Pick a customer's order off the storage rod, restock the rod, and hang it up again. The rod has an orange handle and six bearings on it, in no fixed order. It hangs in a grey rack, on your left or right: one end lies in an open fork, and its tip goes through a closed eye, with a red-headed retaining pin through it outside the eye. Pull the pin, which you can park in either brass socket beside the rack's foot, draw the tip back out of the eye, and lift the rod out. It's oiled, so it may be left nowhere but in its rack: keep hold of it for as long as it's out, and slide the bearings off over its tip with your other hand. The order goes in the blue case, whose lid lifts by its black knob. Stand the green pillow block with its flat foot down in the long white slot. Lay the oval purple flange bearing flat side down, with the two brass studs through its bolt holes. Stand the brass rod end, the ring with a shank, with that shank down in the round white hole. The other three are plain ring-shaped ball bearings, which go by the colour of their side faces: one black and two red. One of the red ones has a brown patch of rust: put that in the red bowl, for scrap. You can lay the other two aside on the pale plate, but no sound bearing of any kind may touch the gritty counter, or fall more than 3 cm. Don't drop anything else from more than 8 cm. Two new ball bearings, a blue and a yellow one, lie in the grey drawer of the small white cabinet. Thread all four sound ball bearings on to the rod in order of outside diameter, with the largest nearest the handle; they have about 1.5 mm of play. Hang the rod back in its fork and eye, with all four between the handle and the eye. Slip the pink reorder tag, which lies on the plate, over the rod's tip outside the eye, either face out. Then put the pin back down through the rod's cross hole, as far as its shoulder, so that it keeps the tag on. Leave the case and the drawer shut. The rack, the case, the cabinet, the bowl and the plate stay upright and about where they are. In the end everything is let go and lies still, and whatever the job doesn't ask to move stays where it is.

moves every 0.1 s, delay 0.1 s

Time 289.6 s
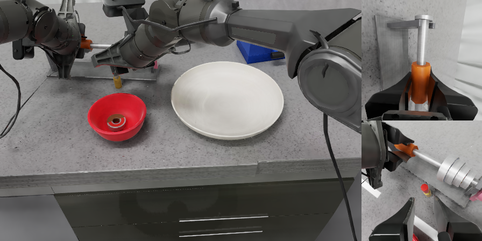C546 R467600396442566547575521563028 L448602407502572569501431572024

R495501510519489489500
R496500509516491492500
R497498508512494495500
R498495508509497499500
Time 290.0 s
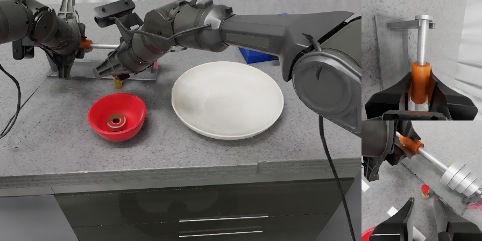C546 R467602396443566548570508571028 L448602407502572569501431572024

R497494508508498500500
R497494507508498500500
R497494507507498500500
R498495506506499501500
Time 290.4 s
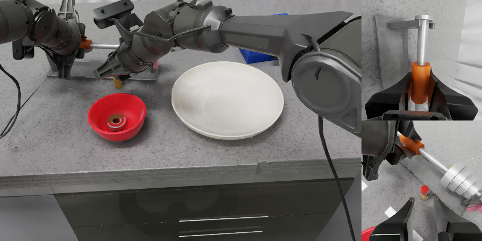C546 R466601397443565549569506572028 L448602407502572569501431572024

R498496504504499501500
R499497502
R500498501
hold
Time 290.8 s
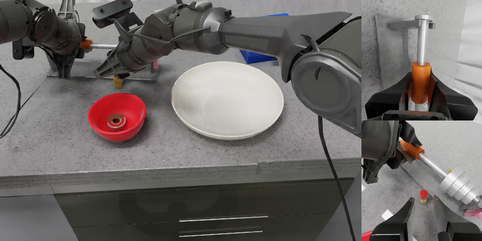C546 R466600398442563551568504573028 L448602407502572569501431572024

hold
R498504504
R496507507
R495509509
R495504507
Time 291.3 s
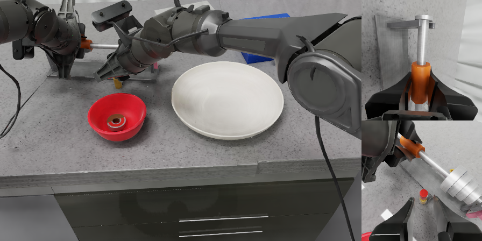C546 R465604399442564551568503573028 L448602407502572569501431572024

R494499507
R494498507
R494498507
R494500507
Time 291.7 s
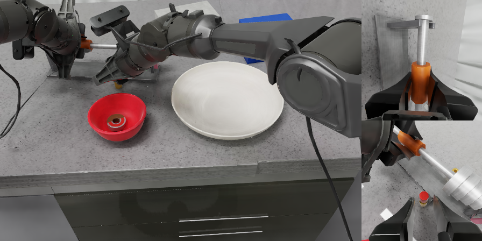C546 R464606400442564551568503574028 L448602407502572569501431572024

R495500507
R495498506
R497495505
R498493504501502502500
